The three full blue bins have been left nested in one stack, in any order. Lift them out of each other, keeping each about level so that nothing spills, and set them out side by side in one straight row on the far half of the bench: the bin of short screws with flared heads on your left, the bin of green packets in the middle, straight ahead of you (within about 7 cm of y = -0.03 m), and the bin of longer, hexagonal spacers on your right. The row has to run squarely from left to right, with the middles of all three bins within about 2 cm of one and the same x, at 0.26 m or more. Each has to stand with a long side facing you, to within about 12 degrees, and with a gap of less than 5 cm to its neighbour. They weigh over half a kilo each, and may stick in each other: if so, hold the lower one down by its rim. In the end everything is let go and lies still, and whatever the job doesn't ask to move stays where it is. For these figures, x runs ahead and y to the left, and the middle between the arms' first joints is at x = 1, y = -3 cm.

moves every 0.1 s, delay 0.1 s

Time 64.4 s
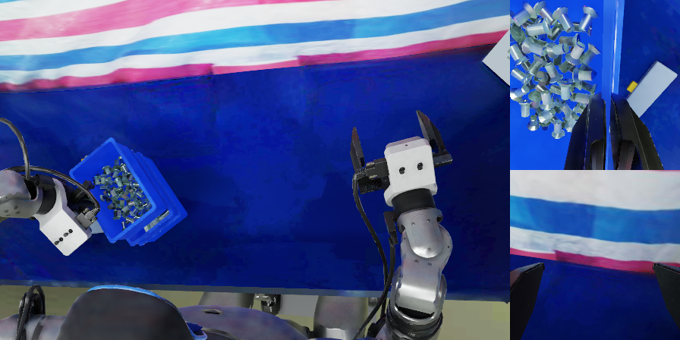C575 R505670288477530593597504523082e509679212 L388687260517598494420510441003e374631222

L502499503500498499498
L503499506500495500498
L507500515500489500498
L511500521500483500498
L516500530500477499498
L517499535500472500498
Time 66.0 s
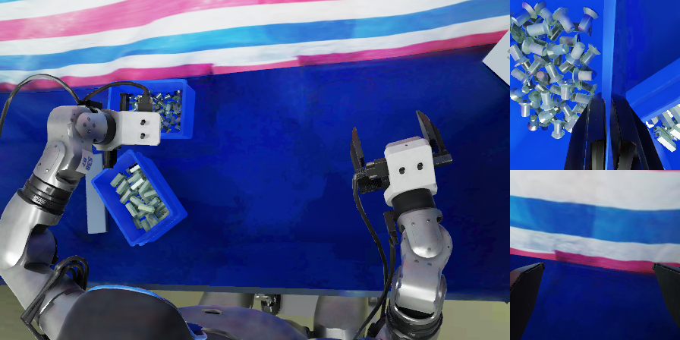C575 R505670288477530593597504523082e509679212 L406698290517598507496508400003e383650244

L499531505503500503498
L499526506504501503498
L499520506503502503498
L499516506503502502498
L500510505503503502498
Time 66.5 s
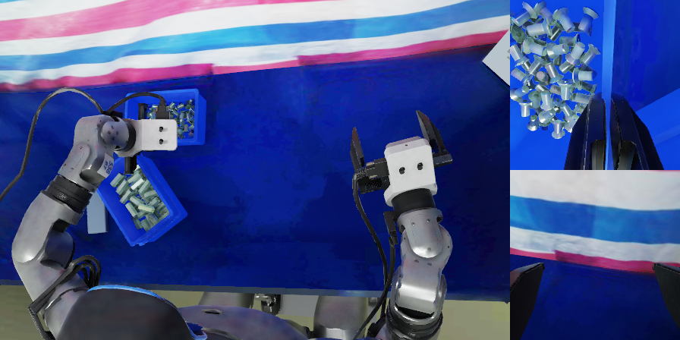C575 R505670288477530593597504523082e509679212 L406713291517598508499508400003e385656244

L500507503502503502498
L501509497500503502498
L501512492500502502498
L501505494500502503520
L501500496499502503520
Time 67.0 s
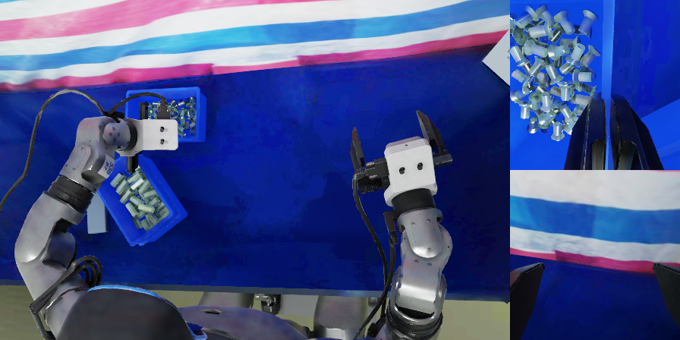C575 R505670288477530593597504523082e509679212 L405714292517598511499511401005e385657244

L501499495497502502514
L501499498499502502500
hold
hold
hold
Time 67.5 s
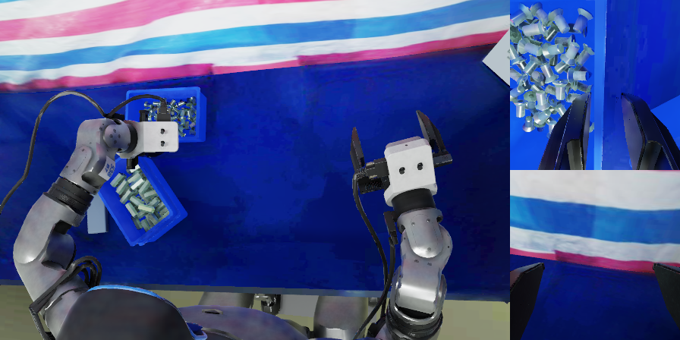C575 R505670288477530593597504523082e509679212 L405713291516598510499510401022e385657244

hold
hold
hold
hold
hold
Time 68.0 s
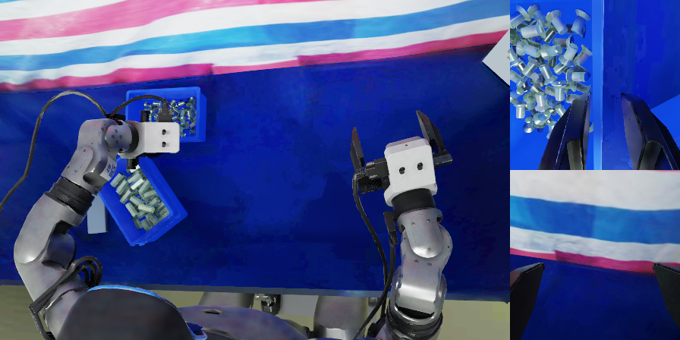C575 R505670288477530593597504523082e509679212 L405714290515598510498510401022e385657244

hold
hold
L500493501
L500485501
L498467496500503499500
L496454491500506497500
